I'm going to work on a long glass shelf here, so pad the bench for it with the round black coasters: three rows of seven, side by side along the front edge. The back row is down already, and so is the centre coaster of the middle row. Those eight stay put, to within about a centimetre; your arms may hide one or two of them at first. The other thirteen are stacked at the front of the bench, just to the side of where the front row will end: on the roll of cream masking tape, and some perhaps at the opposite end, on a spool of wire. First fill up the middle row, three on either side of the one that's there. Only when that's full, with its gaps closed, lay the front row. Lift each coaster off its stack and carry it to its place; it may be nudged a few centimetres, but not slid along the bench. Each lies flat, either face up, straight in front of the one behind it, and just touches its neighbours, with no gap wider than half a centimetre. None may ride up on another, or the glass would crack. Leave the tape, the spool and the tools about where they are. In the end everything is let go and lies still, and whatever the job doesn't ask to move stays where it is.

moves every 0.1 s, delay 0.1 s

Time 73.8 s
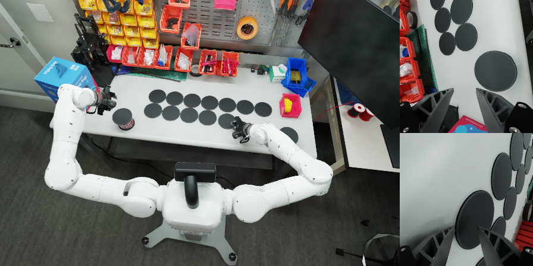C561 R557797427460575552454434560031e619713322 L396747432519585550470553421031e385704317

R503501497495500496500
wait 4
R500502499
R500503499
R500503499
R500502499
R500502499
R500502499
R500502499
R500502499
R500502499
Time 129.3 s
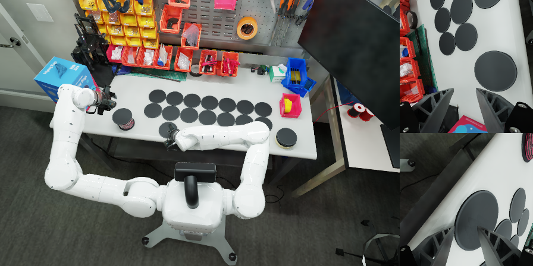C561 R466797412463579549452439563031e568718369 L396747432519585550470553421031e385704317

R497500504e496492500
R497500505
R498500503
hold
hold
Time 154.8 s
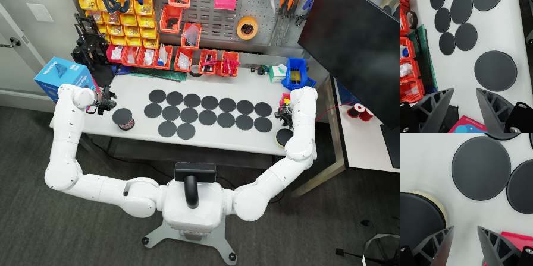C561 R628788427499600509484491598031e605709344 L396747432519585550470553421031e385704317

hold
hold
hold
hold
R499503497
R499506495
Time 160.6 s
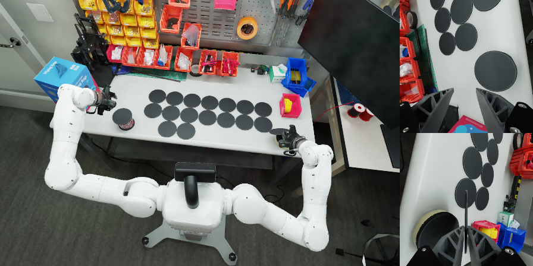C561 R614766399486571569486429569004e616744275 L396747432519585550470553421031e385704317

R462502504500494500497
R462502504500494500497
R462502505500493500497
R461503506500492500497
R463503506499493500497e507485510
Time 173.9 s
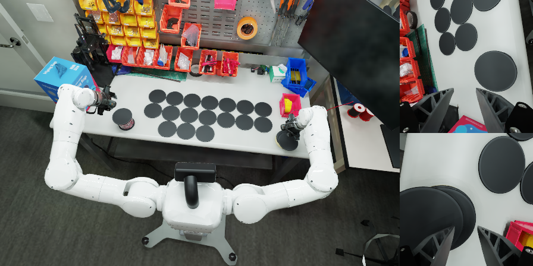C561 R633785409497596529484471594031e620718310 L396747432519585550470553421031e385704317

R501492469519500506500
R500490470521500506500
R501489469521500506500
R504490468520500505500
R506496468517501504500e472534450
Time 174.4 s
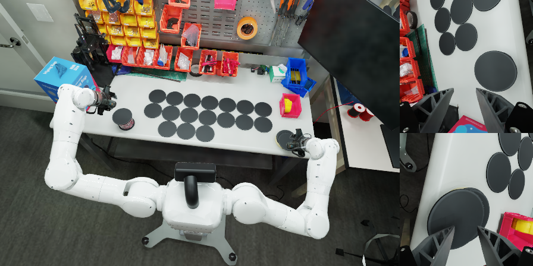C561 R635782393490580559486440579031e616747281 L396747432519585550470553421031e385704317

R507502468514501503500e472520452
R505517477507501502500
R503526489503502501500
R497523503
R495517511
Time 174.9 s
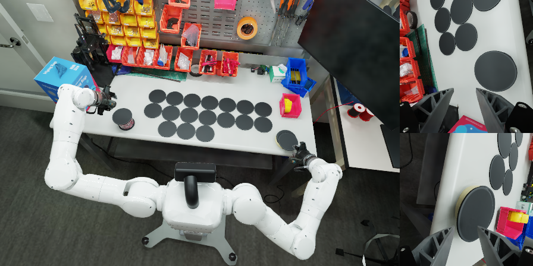C561 R636789386490571570489430570031e607757268 L396747432519585550470553421031e385704317

R497511513
R498510511e505494504
R499505507500500500494e504494501
R500503501499500500494
R501491499500500500490
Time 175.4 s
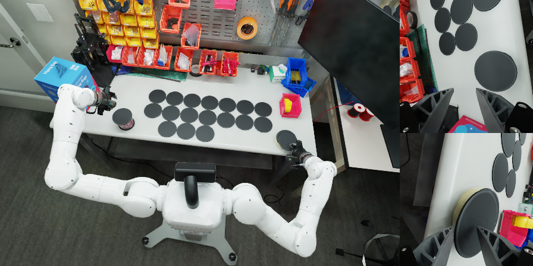C561 R635792391489571570488429570027e608756270 L396747432519585550470553421031e385704317

R500479499500500500493
R500471503500500500490
R500469506500500499493
R500473509500500499491
R499475512501500499494e511483508
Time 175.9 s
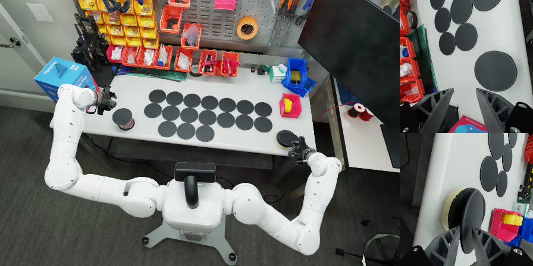C561 R634780392489571569489430570013e611753272 L396747432519585550470553421031e385704317

R499481512501500500487e510484507
R499487509499500500490
R500489504499501500495
R501488501
R501484499
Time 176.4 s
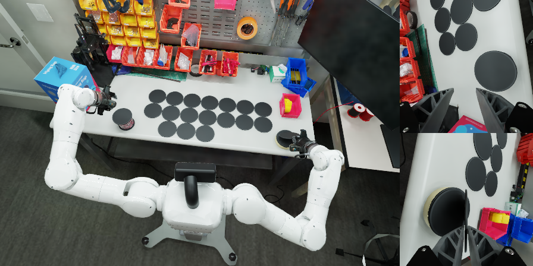C561 R634773396489571570489430570004e615748275 L396747432519585550470553421031e385704317

R500478500
R501484501
R501492501e502493499
Re501494497
hold
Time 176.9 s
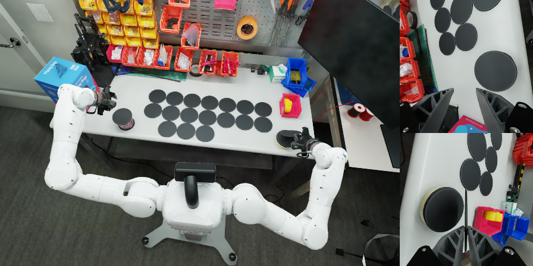C561 R634767396489571570489429570004e616746276 L396747432519585550470553421031e385704317

hold
hold
hold
R485500502500499500497
R470500503500498500497
R465502502500497499497
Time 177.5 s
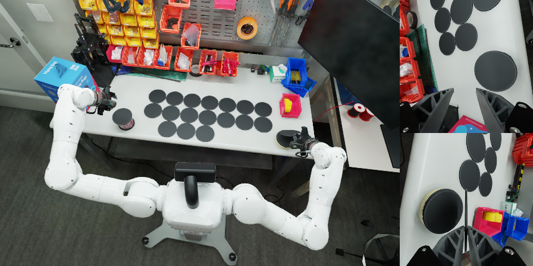C561 R629767397488571570489429570004e616745275 L396747432519585550470553421031e385704317

R465503501500495499497
R463503501500494500497e501491496
R463502502499494500497e502489497
R464504501499493499497
R462503502500491500497
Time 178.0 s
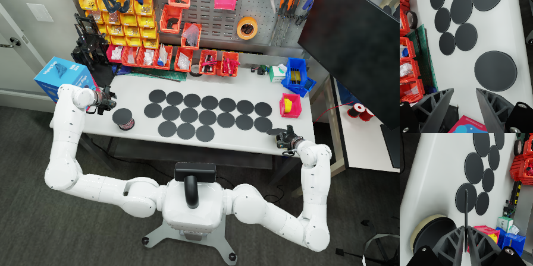C561 R612767399483570569482429568004e616743275 L396747432519585550470553421031e385704317

R462504501499491500497
R462504501499491500497
R461504502499490500497
R462505502499490500497e505487506
R462505502500490500497e505485507
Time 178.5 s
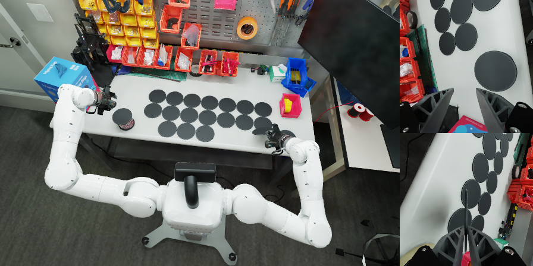C561 R593768401471570565472429565004e618740278 L396747432519585550470553421031e385704317

R462507500500491499497
R463507500499491499497
R463508501499491500497
R462508502499492500497
R463509500499492500497
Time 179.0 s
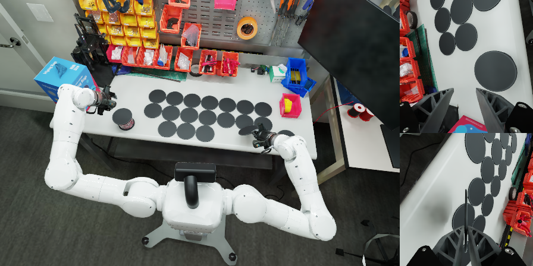C561 R575770403463570560463429560004e620735283 L396747432519585550470553421031e385704317

R463510500499493499497
R464513501499495499497
R463514500500495500497
R465516499499496500497
R466518499
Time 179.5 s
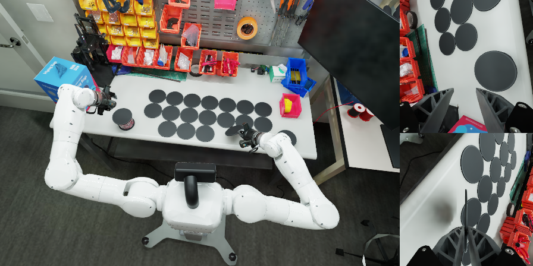C561 R558775405458570557458429556004e622730291 L396747432519585550470553421031e385704317

R470519499
R474520498
R486516496499499500514
R496513494499499500509
R504513494500500500515
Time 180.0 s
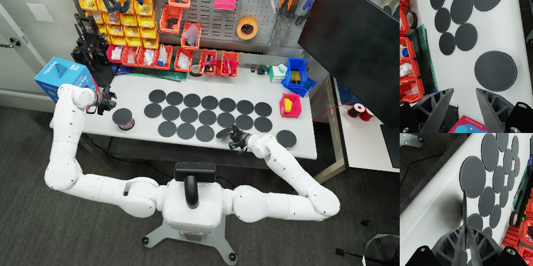C561 R548782405457571557457429556013e623726297 L396747432519585550470553421031e385704317

R505516492500499500509
R504520491499499500516
R504522492499500500511
R502516494499500500507
R501515494
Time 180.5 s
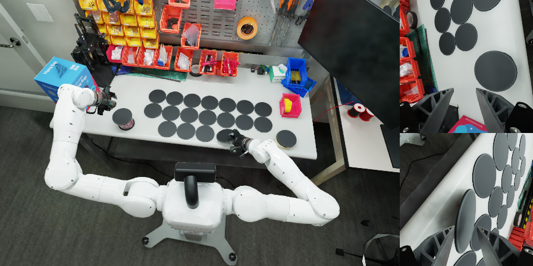C561 R551789403458571557457429556031e623728294 L396747432519585550470553421031e385704317

R501514496
R502516495
R502512496
R502510496
R503508496
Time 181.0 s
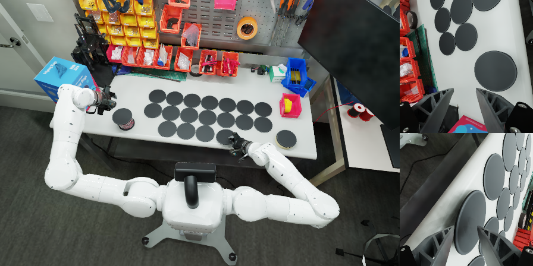C561 R551795401457571557456429555031e623728294 L396747432519585550470553421031e385704317

R502507496
R503505495495500497500e501494506
R505504493492500494500
R505501495492500493500
R503501498495500496500
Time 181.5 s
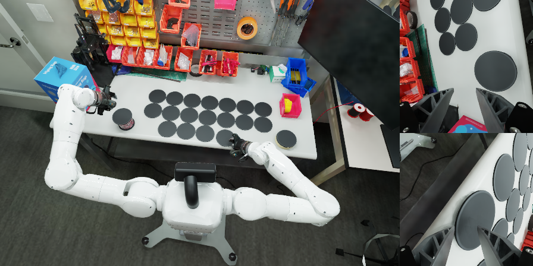C561 R553797398462578549452438562031e623727296 L396747432519585550470553421031e385704317

R501499502
hold
hold
hold
R499498496
R498496493
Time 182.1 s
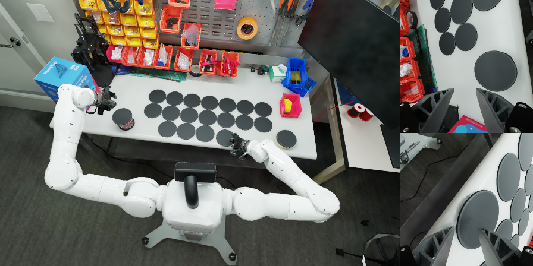C561 R553797398463579548452439563031e623726298 L396747432519585550470553421031e385704317

R497498496
R498501500
R498503501
R499503501
R498503502
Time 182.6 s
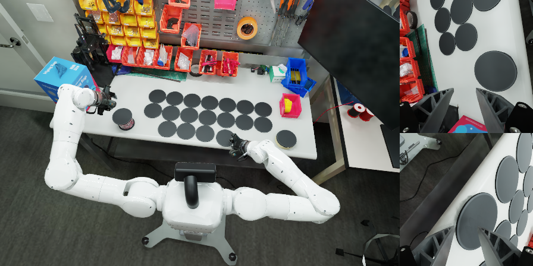C561 R552796398463579549452439563031e623726298 L396747432519585550470553421031e385704317

R497502503
R497502503
R497502503
R497502504
R496502504
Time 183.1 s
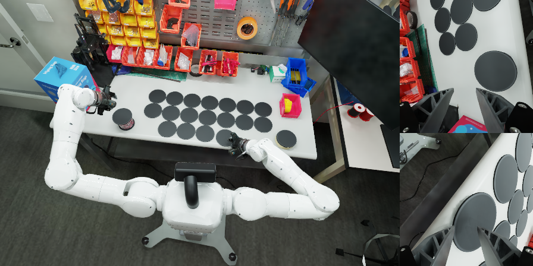C561 R551796400463579549452439562031e623725300 L396747432519585550470553421031e385704317

R500500500
R500500500
hold
hold
hold
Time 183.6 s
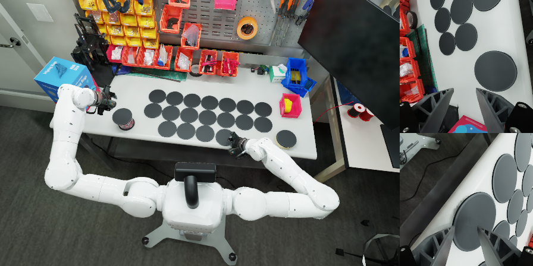C561 R551796400463579549452439563031e623725301 L396747432519585550470553421031e385704317

R501500497
R501499495
R501501495
R501502496
R501502497
R500502498
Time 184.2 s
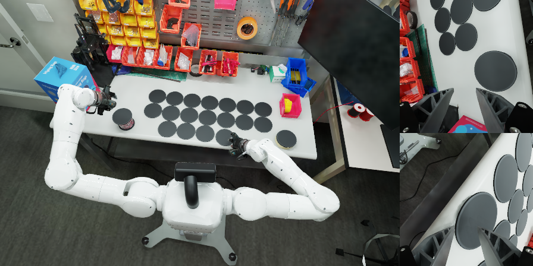C561 R552796399463579549452439563031e623726299 L396747432519585550470553421031e385704317

R499502498
R499502498
R499502499
R499502499
hold
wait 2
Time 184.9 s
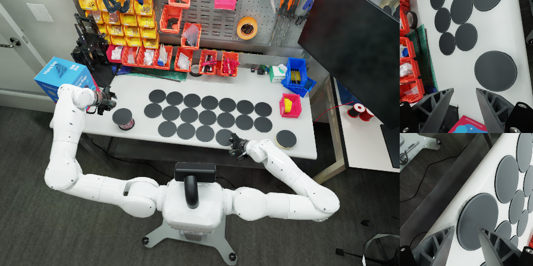C561 R551796399463579549452439563031e623726299 L396747432519585550470553421031e385704317

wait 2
R499501501
R498501502
R498500503
R499500504
R498500504
R498500504
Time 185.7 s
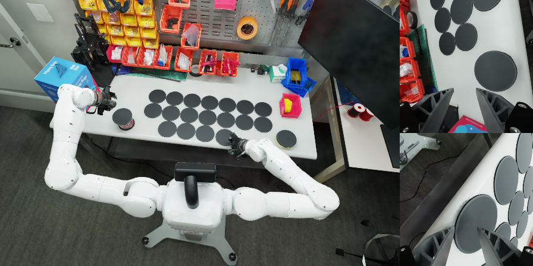C561 R550796400463579549452439563031e623725301 L396747432519585550470553421031e385704317

R498500504
R499500504
R499500504
R500500503
hold
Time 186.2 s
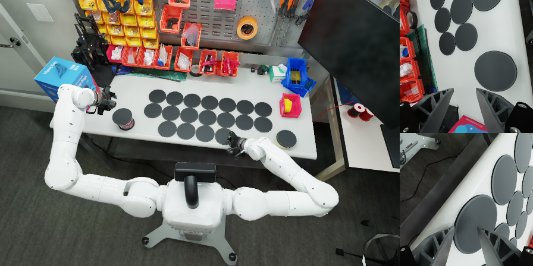C561 R549796401463579548452439562031e623724303 L396747432519585550470553421031e385704317

hold
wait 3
R502496498
R504492495
R507482498
R510475502
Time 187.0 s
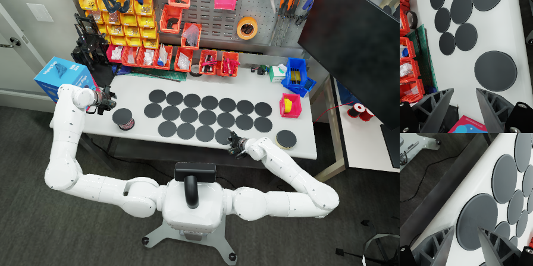C561 R551794400463580547452440564031e623725301 L396747432519585550470553421031e385704317

R520476510
R530481514501502499500
R535485515500503499500
R535489515497504498500
R537494515495506497500
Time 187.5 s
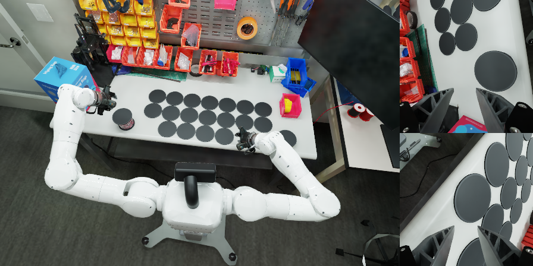C561 R564787404465581547453442566031e623725299 L396747432519585550470553421031e385704317

R535495516495506497500
R535496515494507497500
R536496515492508496500
R535496515492508495500
R535495516492509495500
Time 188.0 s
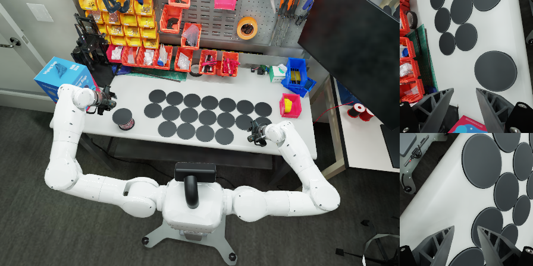C561 R582786410475589539459454579031e623722306 L396747432519585550470553421031e385704317

R534496515491510495500
R535496515491510495500
R535497515491509495500
R536497515491509495500
R536499514490509495500e489494530
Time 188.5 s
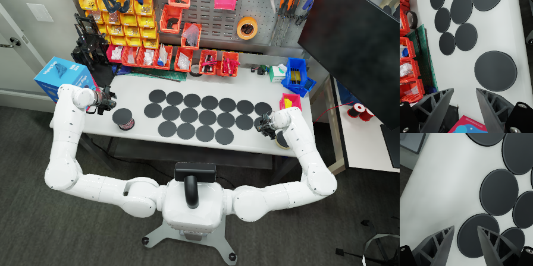C561 R600785416488596526471472591031e620716319 L396747432519585550470553421031e385704317

R535500512490509495500e488495530
R533500514492507496500
R534500514493506497500
R534501512494506497500
R522501507496504498500
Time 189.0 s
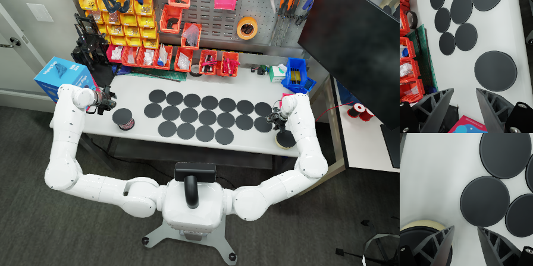C561 R617785422496599513481487597031e614713332 L396747432519585550470553421031e385704317

R517502505498503499500
R517503505498502499500e491493512
R518504505e489492513
R517501505498501498500
R511500503
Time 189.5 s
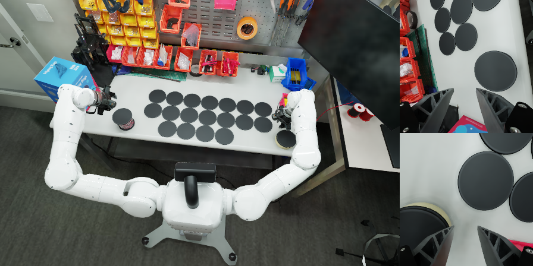C561 R625786424498599510485490598031e610712339 L396747432519585550470553421031e385704317

R507503502
R506505500
R506506501
R505506502
R505506501e496495504
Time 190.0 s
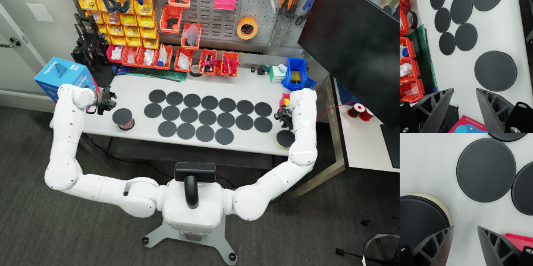C561 R628788425498600509485491598031e608712342 L396747432519585550470553421031e385704317

R506505501e495494504
R508501500
R503499500
hold
hold
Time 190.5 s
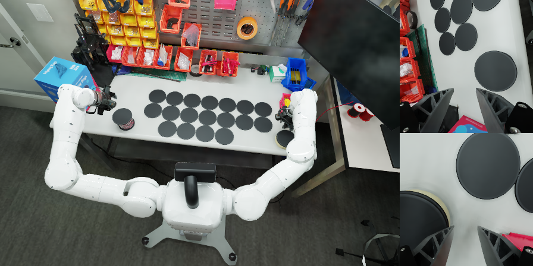C561 R629790425498600509485491598031e607711343 L396747432519585550470553421031e385704317

hold
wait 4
R503503500
R505505500
R505505496
R502503494
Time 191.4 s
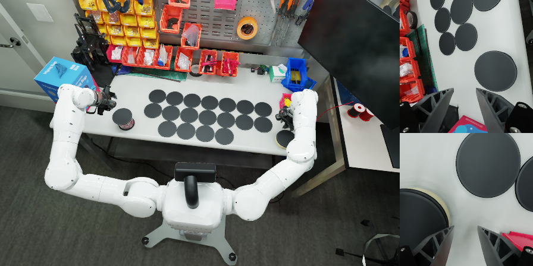C561 R630791425498600509485491598032e608711342 L396747432519585550470553421031e385704317

R502501491
R502500490
R502500489e507492488
R502500488e507491488
R503499487
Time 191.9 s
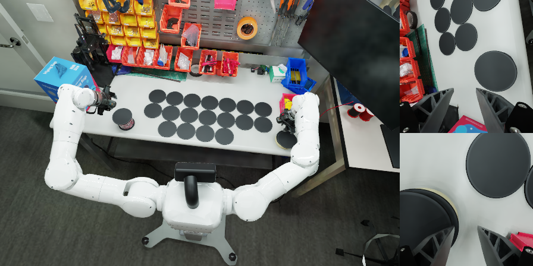C561 R631791420498600509485491598032e611710336 L396747432519585550470553421031e385704317

R503500488
R501493492507500501500
R501486496514500503500
R501486487514500504500
R502490477511500503500
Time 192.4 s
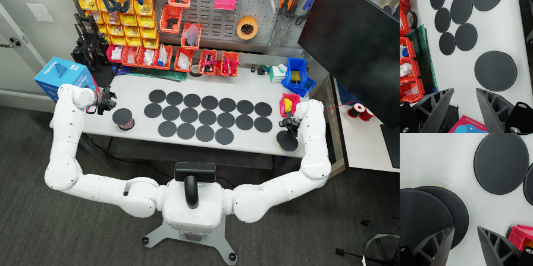C561 R633788415497597522485478596032e618713320 L396747432519585550470553421031e385704317

R502493471513500503500
R502492469516500504500
R501491468519500506500
R501490469520499506500
R503490468520500505500
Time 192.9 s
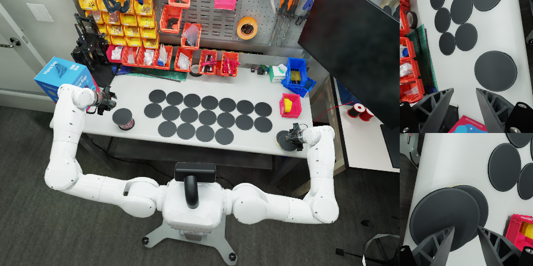C561 R635784398492586550486449585032e619737288 L396747432519585550470553421031e385704317

R505490468520501504500
R505496468517501504500
R506502468515501504500e471524455
R505515480509500502500e480510467
R504527488
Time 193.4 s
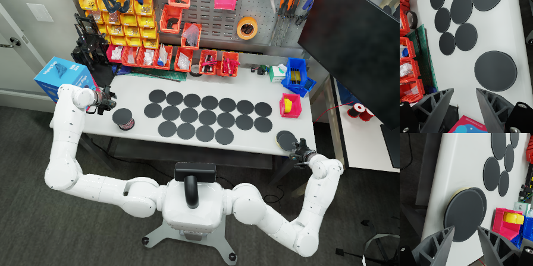C561 R636786386489570570489429570032e608756270 L396747432519585550470553421031e385704317

R498524502
R497518510
R497511513
R498509511
R500506506500500500494
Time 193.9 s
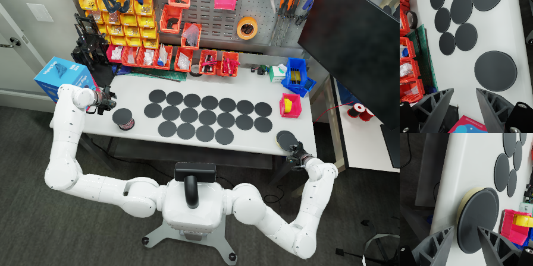C561 R635793389489571570489429570032e607756268 L396747432519585550470553421031e385704317

R500502503500500500494
R501489500500501500490
R501478500500501500493
R500470504501500500490e509485502
R500470506501499499493e511482504
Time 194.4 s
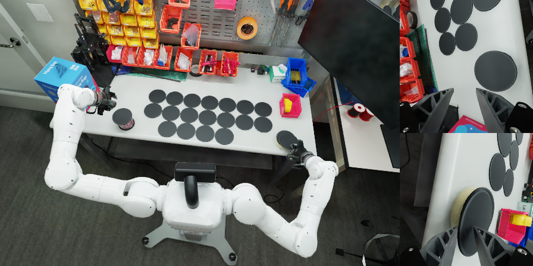C561 R635786391489570570491429569018e609755270 L396747432519585550470553421031e385704317

R500474508500499499491
R499477510499500499494
R500482511499500499487
R500485510500500500490
R501487505500500500495
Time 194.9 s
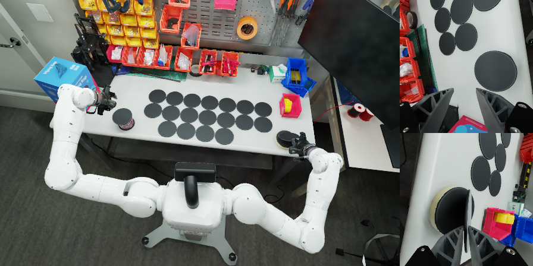C561 R634776395489570570489429570005e613749273 L396747432519585550470553421031e385704317

R501487501
R502483500
R501478501
R502484501
R502492501e502494498
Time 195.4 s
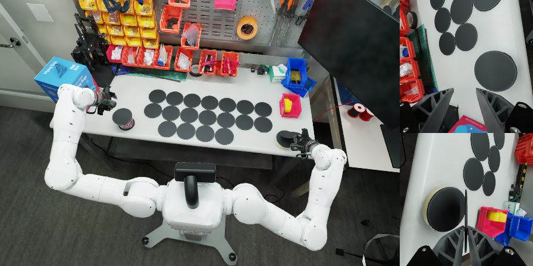C561 R634769396489571570489429570004e615747275 L396747432519585550470553421031e385704317

R501499500e501495497
R501500500
hold
hold
hold
hold
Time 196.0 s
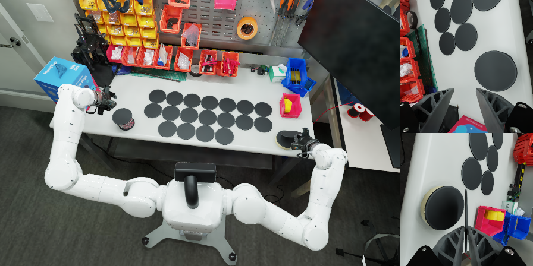C561 R635768396489571570489429570004e615745275 L396747432519585550470553421031e385704317

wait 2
R485500501500498500497
R470500502500496500497
R465500502500496500497
R465502501500493500497
R463502502500490500497e502492497
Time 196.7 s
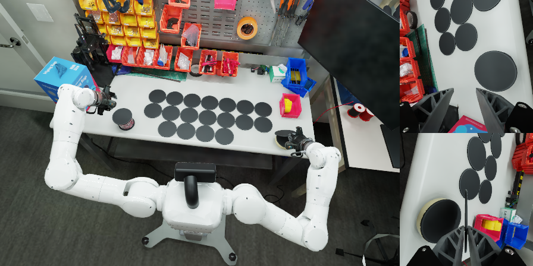C561 R623768397485570569485429569004e615745275 L396747432519585550470553421031e385704317

R463502502500490500497e503489499
R463503501499488499497
R462503501500487499497
R464503502500487500497
R463505502499487500497
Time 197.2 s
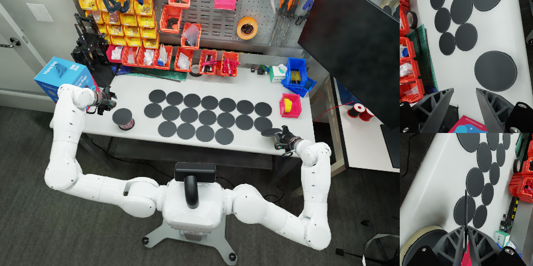C561 R605768399471570565471429564004e617742276 L396747432519585550470553421031e385704317

R462506502499488500497
R463507501500488500497
R464512501500490500497e504488506
R465517501499492500497e504487506
R467519499499492499497
